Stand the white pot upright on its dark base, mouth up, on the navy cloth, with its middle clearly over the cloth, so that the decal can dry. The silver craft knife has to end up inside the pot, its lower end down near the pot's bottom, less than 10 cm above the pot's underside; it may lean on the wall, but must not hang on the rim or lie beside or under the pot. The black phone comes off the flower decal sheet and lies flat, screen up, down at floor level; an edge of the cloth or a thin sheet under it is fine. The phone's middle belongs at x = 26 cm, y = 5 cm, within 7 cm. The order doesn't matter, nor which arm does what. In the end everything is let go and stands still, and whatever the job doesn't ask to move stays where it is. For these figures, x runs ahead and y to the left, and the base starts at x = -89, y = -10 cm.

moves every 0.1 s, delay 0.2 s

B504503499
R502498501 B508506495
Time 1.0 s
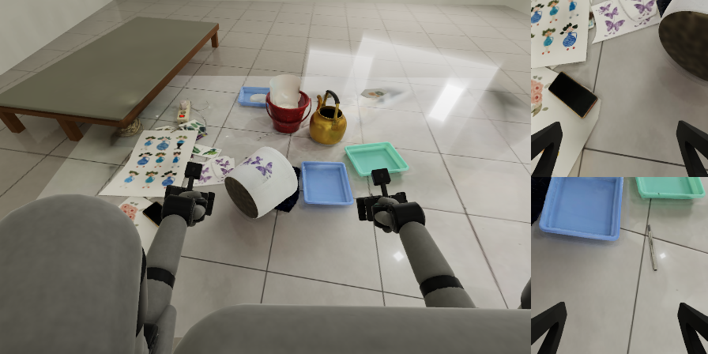C546 R588662379515570570598478501089e574604266 L444661382487570571598521497089e454604268

R502498501 B511510492
R502499501 B514512492
R502499501 B515513492
B515513491
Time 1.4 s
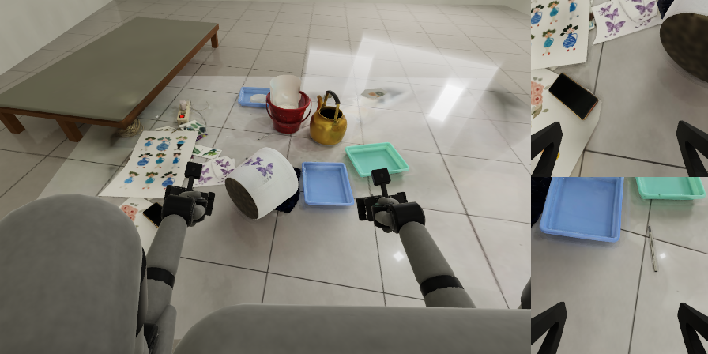C546 R588662379515570570598478501089e575604265 L444661382487570571598521497089e454604267

B515512491
B515512491
B515512491
B515513491
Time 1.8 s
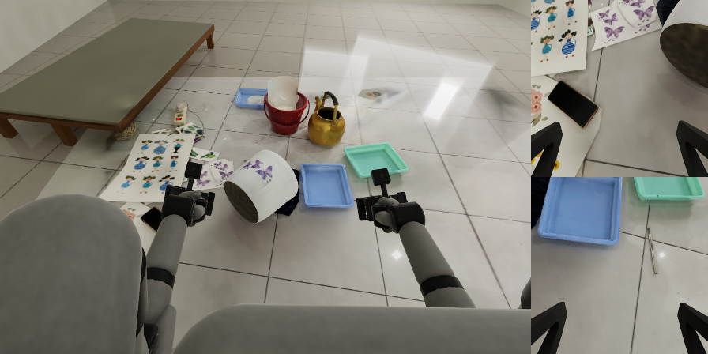C546 R588662379515570570598478501089e574604265 L444661382487570571598521497089e454604267

B515513491
B515513491
B515513491
B515512491
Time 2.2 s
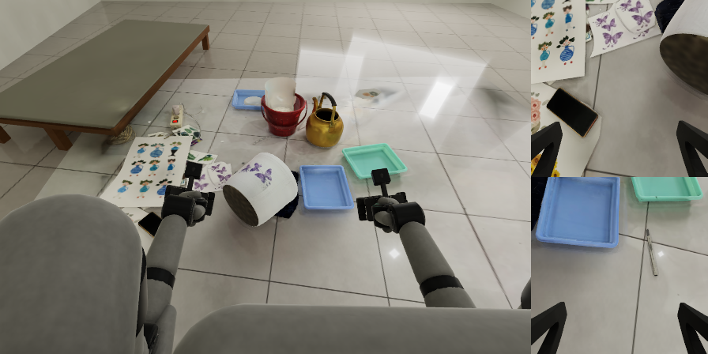C546 R588662379515570570598478501089e575604265 L444661382487570571598521497089e454604267

B514512491
B514512491
B514512491
B515513491
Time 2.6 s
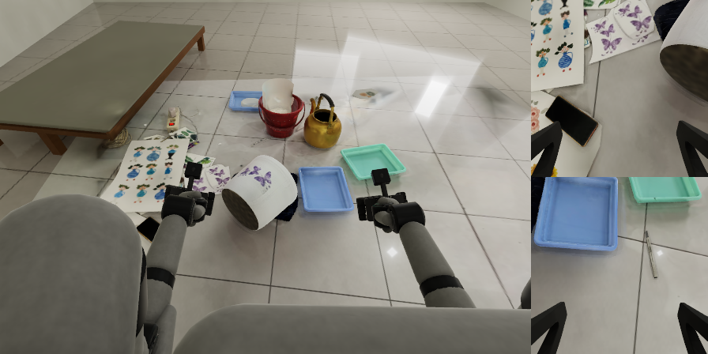C546 R588662379515570570598478501089e574604265 L444661382487570571598521497089e454604267

B515513491
B515513491
B515513491
B515512491
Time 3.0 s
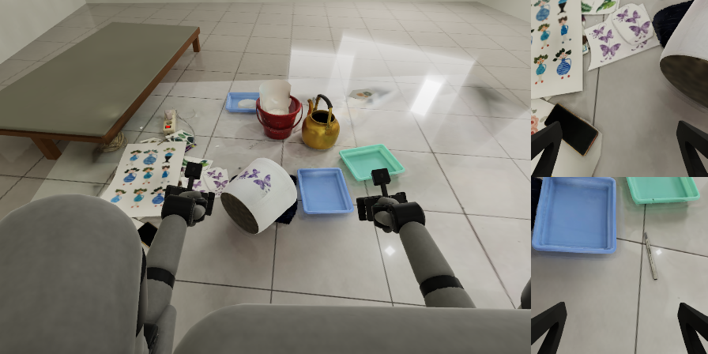C546 R588662379515570570598478501089e575604265 L444661382487570571598521497089e454604267

B515512491
B515512491
B515513491
B515513491
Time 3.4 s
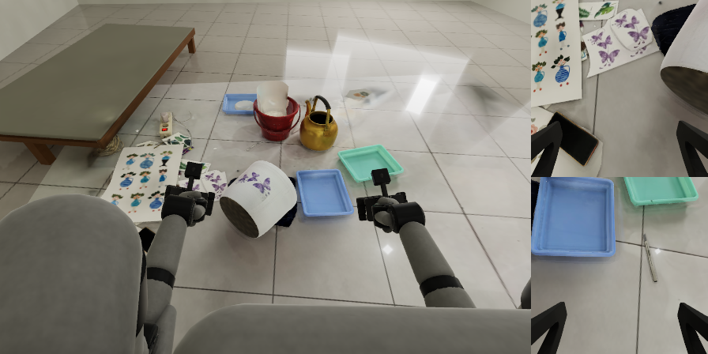C546 R588662379515570570598478501089e574604265 L444661382487570571598521497089e454604267

B515513491
B515513491
B515512491
B515512491
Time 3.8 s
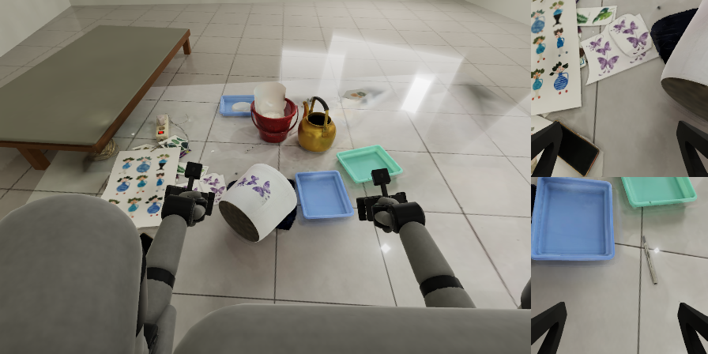C546 R588662379515570570598478501089e575604265 L444661382487570571598521497089e454604267

B514512491
B514513490
B514513491
B515513491
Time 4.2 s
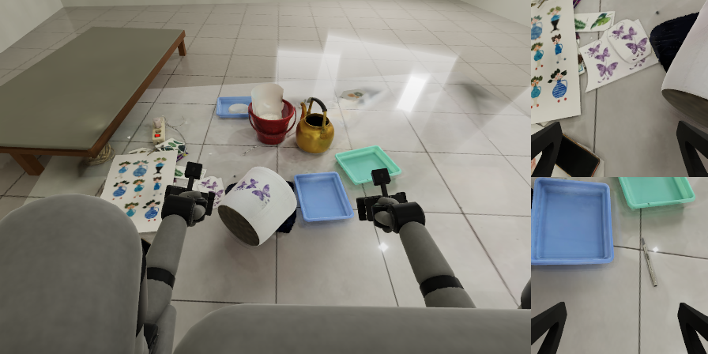C546 R588662379515570570598478501089e574604265 L444661382487570571598521497089e454604267

B515513491
B515512491
B515512491
B515512491
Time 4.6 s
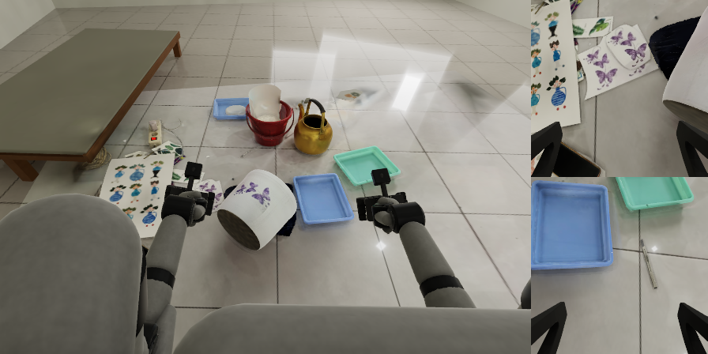C546 R588662379515570570598478501089e575604265 L444661382487570571598521497089e454604267

B515513491
B515513491
B515513491
B515513491
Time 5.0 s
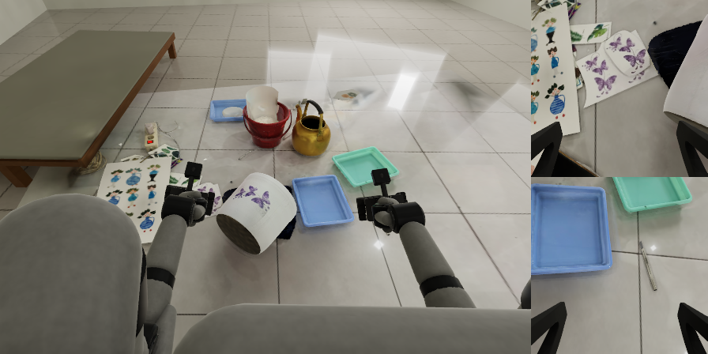C546 R588662379515570570598478501089e575604265 L444661382487570571598521497089e454604267

B515513491
B514513491
B514513491
B514512491
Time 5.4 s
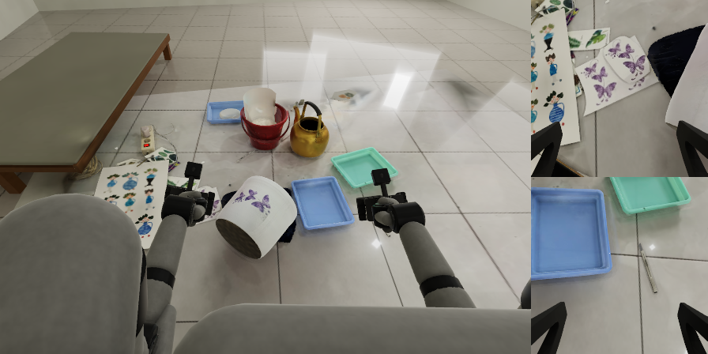C546 R588662379515570570598478501089e575604265 L444661382487570571598521497089e454604267

B515512491
B515512491
B515513491
B515513491
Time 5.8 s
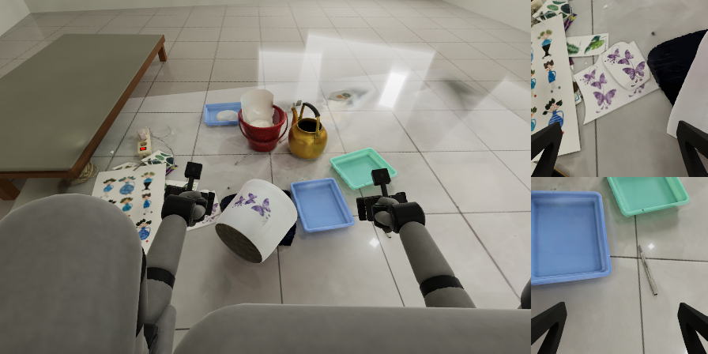C546 R588662379515570570598478501089e574604265 L444661382487570571598521497089e454604267

B515513491
B515513491
B515513491
B514513491
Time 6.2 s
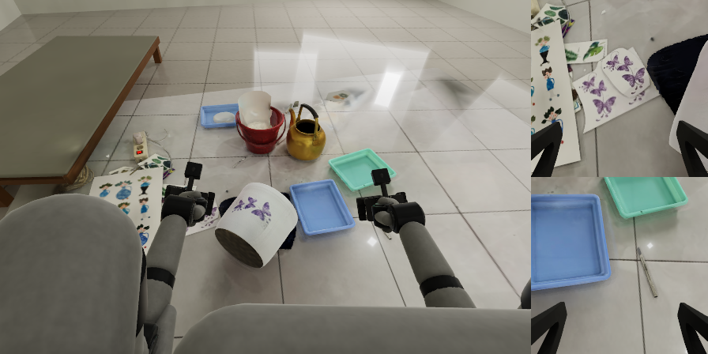C546 R588662379515570570598478501089e575604265 L444661382487570571598521497089e454604267

B514512490
B514512490
B515512491
B515513491
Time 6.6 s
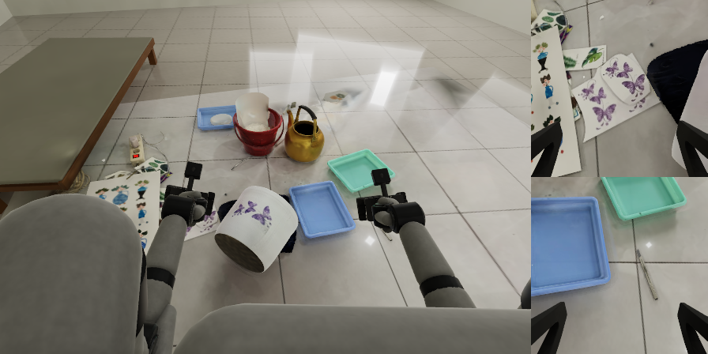C546 R588662379515570570598478501089e574604266 L444661382487570571598521497089e454604267

B515513491
B515513491
B515513491
B514513491
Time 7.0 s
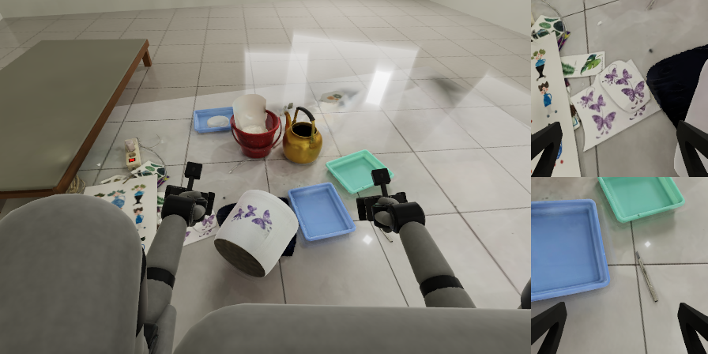C546 R588662379515570570598478501089e575604265 L444661382487570571598521497089e454604267

B514513491
B514512491
B515512491
B515512491
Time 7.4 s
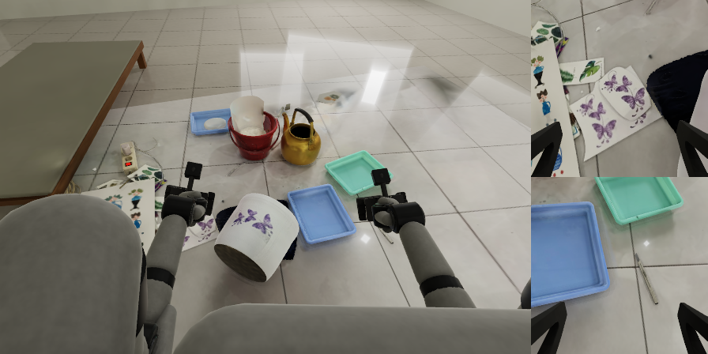C546 R588662379515570570598478501089e575604265 L444661382487570571598521497089e454604267

B515513491
B515513491
B514513491
B514513491
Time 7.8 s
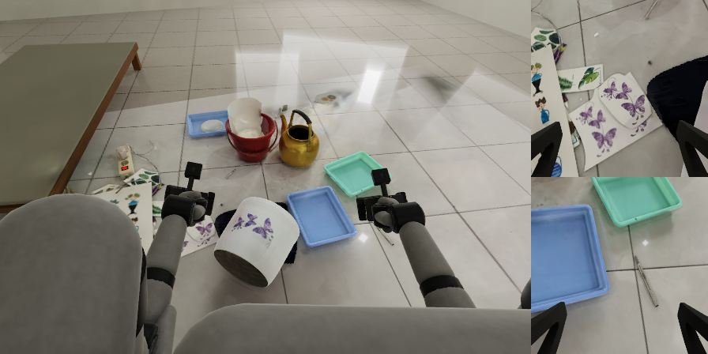C546 R588662379515570570598478501089e575604265 L444661382487570571598521497089e454604267

B514513491
B515513491
B515513491
B515512491
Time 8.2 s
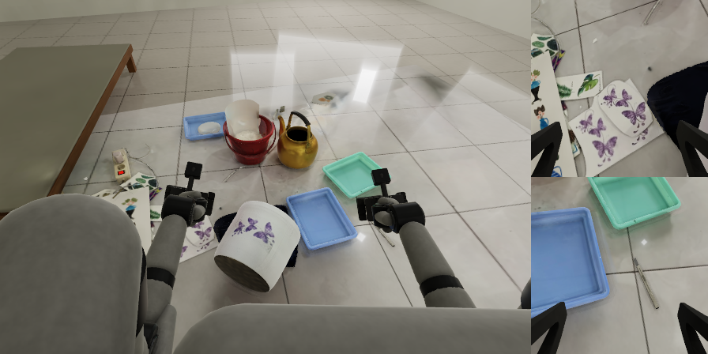C546 R588662379515570570598478501089e575604265 L444661382487570571598521497089e454604267

B515512491
B514512491
B514513491
B514513491
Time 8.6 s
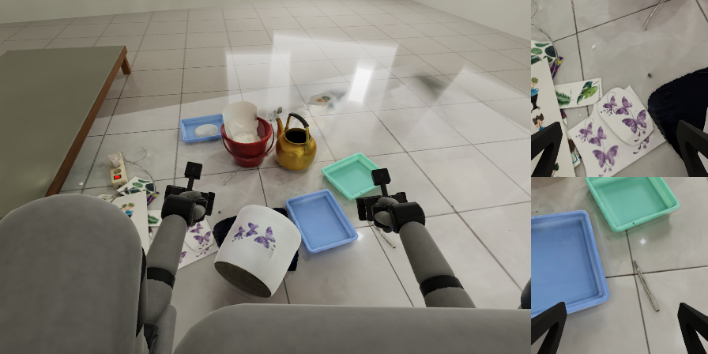C546 R588662379515570570598478501089e574604265 L444661382487570571598521497089e454604267

B514513491
B515513491
B515513491
B515513491
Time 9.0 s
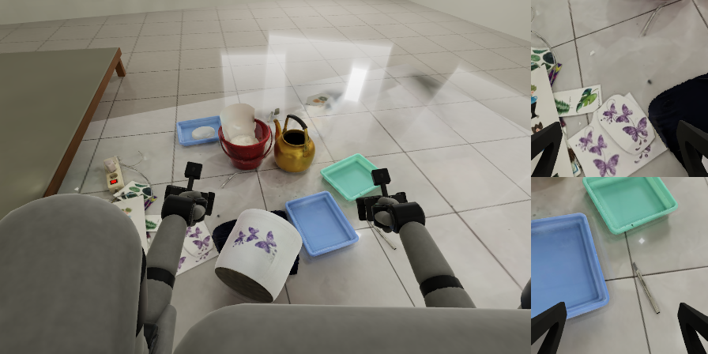C546 R588662379515570570598478501089e575604265 L444661382487570571598521497089e454604267

B515513491
B514513491
B514512491
B514512491
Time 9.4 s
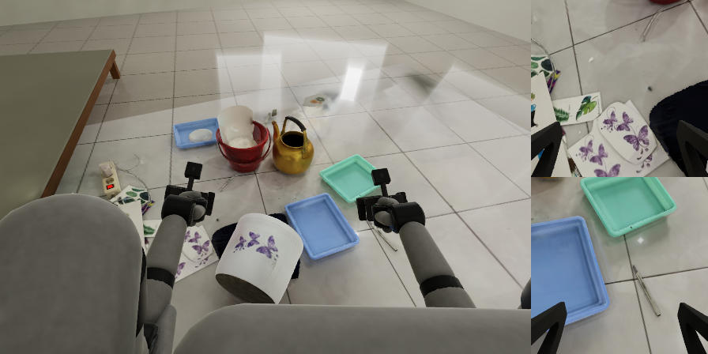C546 R588662379515570570598478501089e575604265 L444661382487570571598521497089e454604267

B514512491
B515513491
B515513491
B515513491
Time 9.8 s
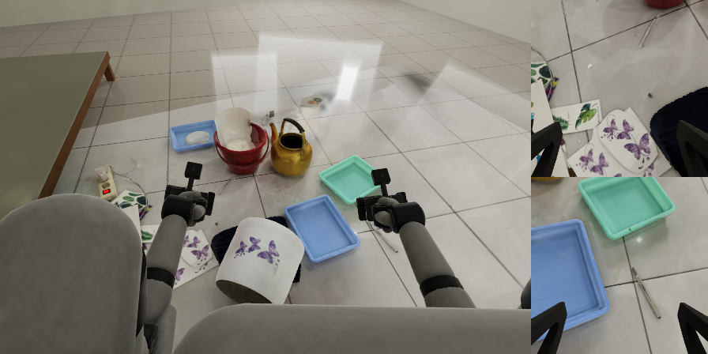C546 R588662379515570570598478501089e574604265 L444661382487570571598521497089e454604267

B515513491
B514513491
B510510493
B507506496
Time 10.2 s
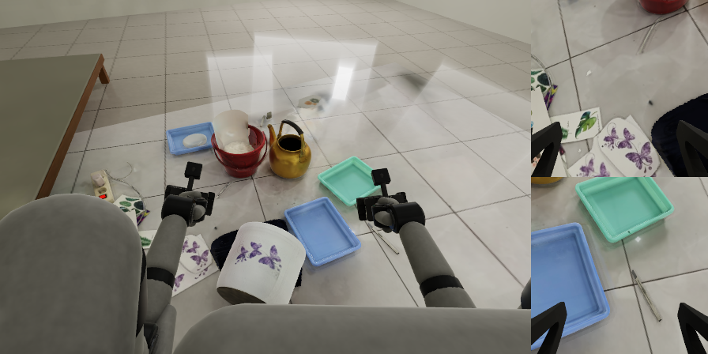C546 R588662379515570570598478501089e575604265 L444661382487570571598521497089e454604267

hold
hold
hold
hold
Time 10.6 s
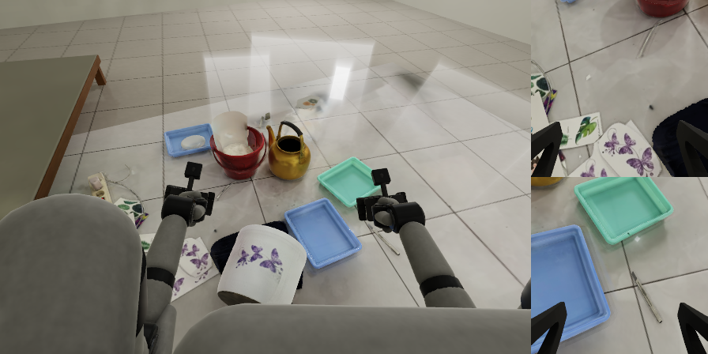C546 R588662379515570570598478501089e575604265 L444661382487570571598521497089e454604267

hold
R500507500e500507500 L500507500e500507500
R500514500e500514500 L500514500e500514500
R500520499e500520500 L500520500e500520500
R500522499e500522499 L500522500e500522500
R500523499e500522500 L500522500e500522500
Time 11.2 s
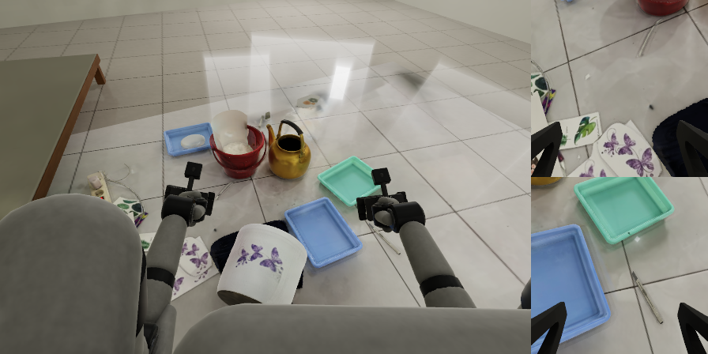C546 R588662380515570570598478501089e575604266 L444661382487570571598521497089e454604267

R500523499e500522500 L500522500e500522500
R500523499e500522500 L500522500e500522500
R499523499e499522500 L500522500e500522500
R499523499e499522500 L500522500e500522500
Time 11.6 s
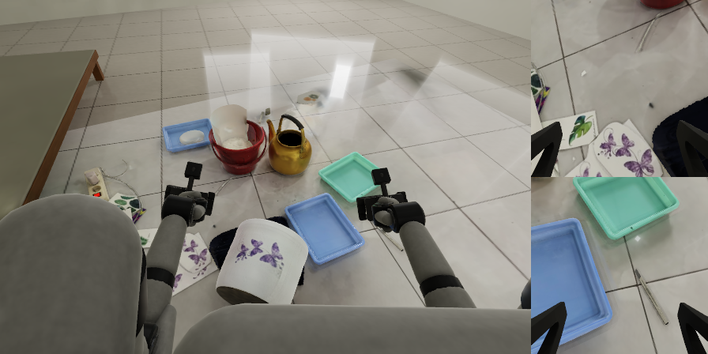C546 R588662380515570570598478501089e575604266 L444661382487570571598521497089e454604267

R500523499e500522500 L500522500e500522500
R500523499e500522500 L500522500e500522500
R500523499e500522500 L500522500e500522500
R500523499e500522500 L500522500e500522500
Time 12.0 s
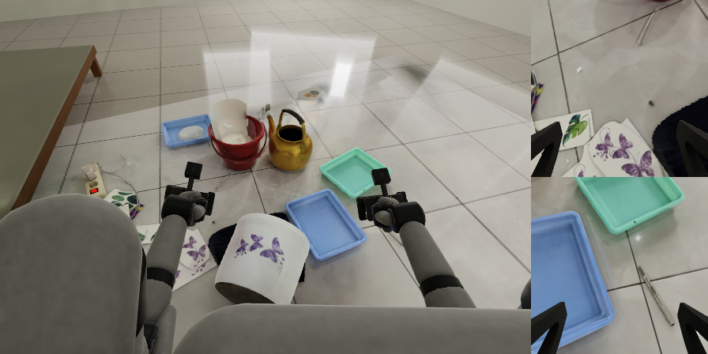C546 R588662380515570570598478501089e575604266 L444661382487570571598521497089e454604267

R500523499e500522500 L500522500e500522500
R500523499e500522500 L500522500e500522500
R500524499e500522499 L500522500e500522500
R499523499e500522500 L500522500e500522500
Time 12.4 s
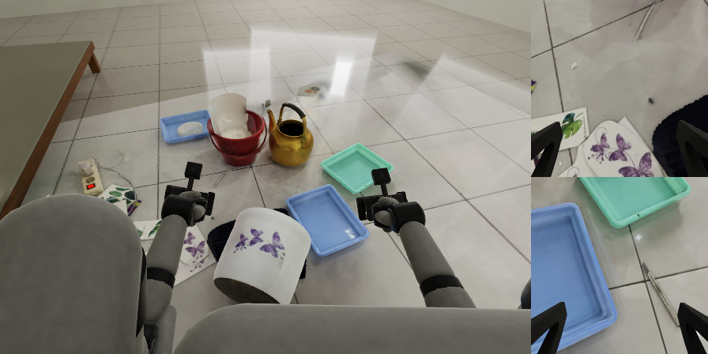C546 R588662380515570570598478501089e575604266 L444661382487570571598521497089e454604267

R499522500e500522500 L500522500e500522500
R500522500e499522500 L500522500e500522500
R500522499e499522500 L500522500e500522500
R500522499e500522499 L500522500e500522500
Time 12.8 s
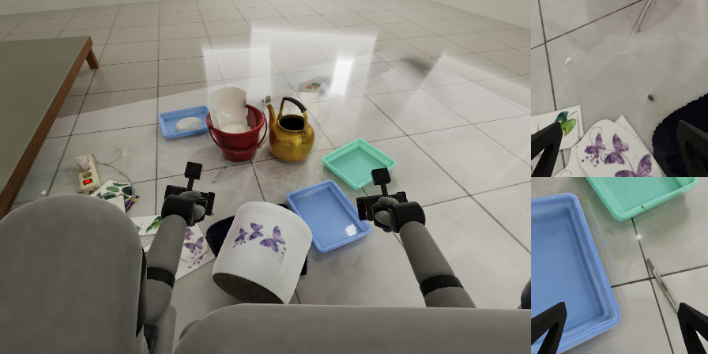C546 R588662380515570570598478501089e575604266 L444661382487570571598521497089e454604267

R501522500e500522500 L500522500e500522500
R500522500e500522500 L500522500e500522500
R500522500e500522500 L500521500e500522500
R500516500e500516500 L500515500e500516500
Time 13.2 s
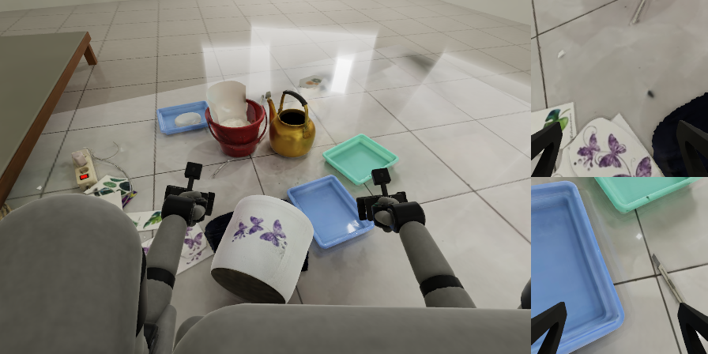C546 R588662380515570570598478501089e575603266 L444661382487570571598521497089e454603267

R500510500e500510500 L500509500e500510500
R500505499e500505500 L500505500e500505500
R501505499e501505499 L500504500e499505500
R501505499e501505500 L500503501e499505500
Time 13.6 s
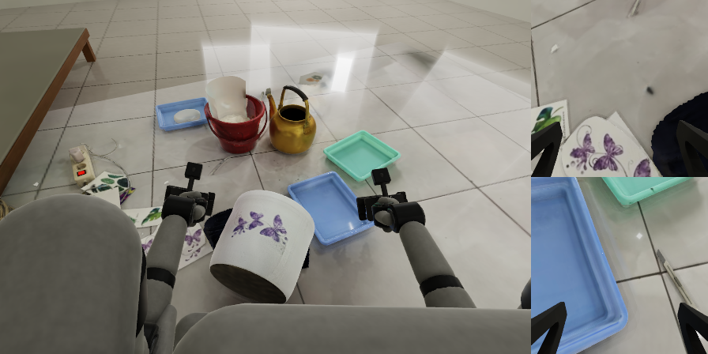C546 R588662379515570570598478501089e575604266 L444662382487570571598521497089e454604267

R501505499e501506500 L499502501e499506500
R500505500e500506500 L499503500e499506499
R500503501e500505500 L500502501e499505499
R500504500e500505500 L499501501e499505500
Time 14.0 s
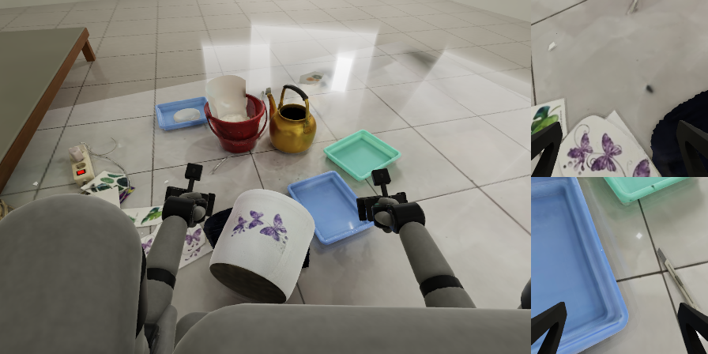C546 R588663379515570570597478501089e575604266 L444662382487570570598521497089e454604267

R500505499e501506499 L499502501e499506499
R500505499e501507499 L499503501e498507499
R500505500e501507499 L499503501e499506500
R499504500e500505500 L500502500e499505499
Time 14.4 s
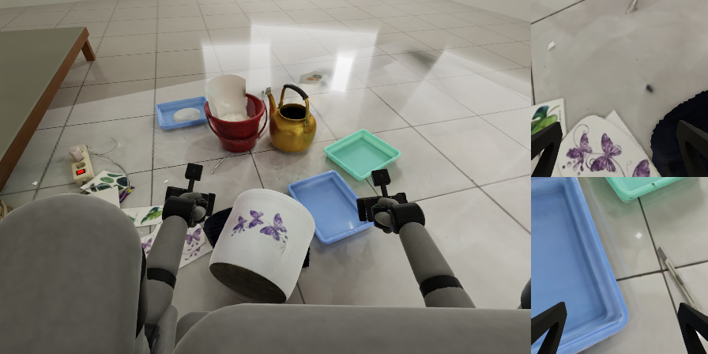C546 R588663379515570570597477501089e574603266 L444662382487570571598521497089e454603268

R500504500e500505500 L500502500e499505499
R500505499e501506499 L499502500e499505500
R501505499e501507499 L499503501e498506500
R500505500e501507499 L500503501e499506500
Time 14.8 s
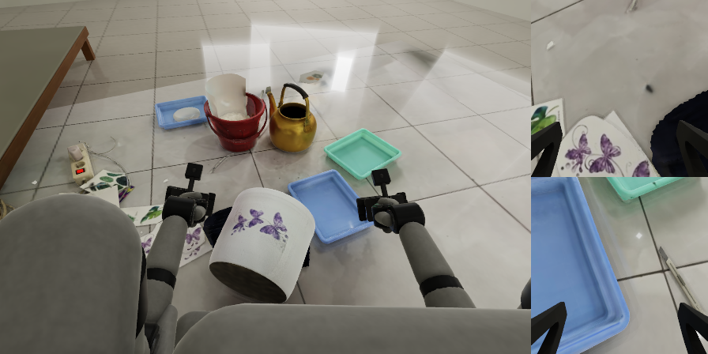C546 R588663379515570570597477501089e574604266 L444662382487570571598521497089e454604268

R500503501e500505500 L500503501e499505500
R500503500e501505499 L500503500e499505499
R500503499e501505499 L499502500e498505499
R500503499e501505499 Le498505499
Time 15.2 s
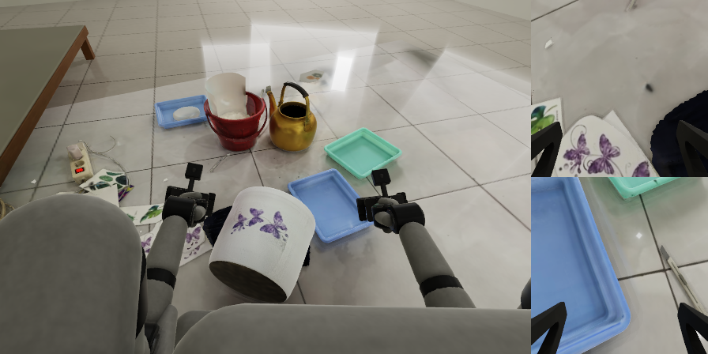C546 R588663379515570570597477501089e574604266 L444662382487570570598521497089e454604268

R500502500e501504499 Le499504499
Re500502500 Le499502499
Re500501500 Le499501500
hold
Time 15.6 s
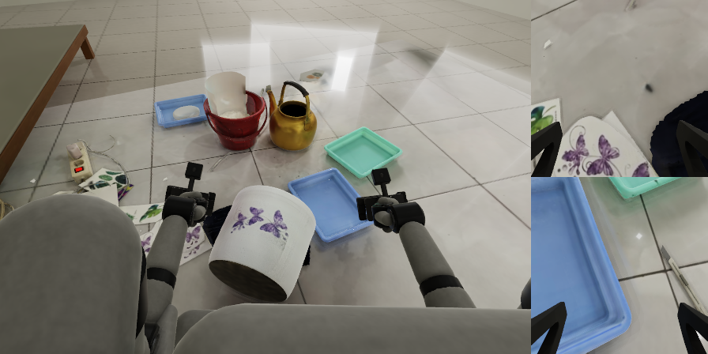C546 R588662380515570570597477501089e574604266 L444662382487569571598521497089e454604268

hold
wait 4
R494499492497498507500 L502499497499501492500
R487496484495496515500 L504497494498502485500
R487496480494496518500 L502494493499502482500
